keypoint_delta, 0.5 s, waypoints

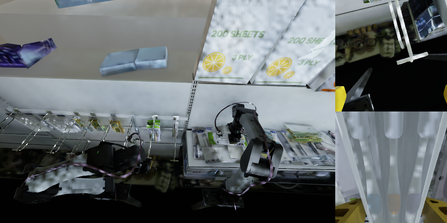R 390 750 390, 8 100 1, 3 -1 100, 52. L -136 644 212, 24 90 37, 94 -13 -31, 94. Camera 882, 0 79 62, 100 -1 0

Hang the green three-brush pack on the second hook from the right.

R345427350463497620481481532 L500500500
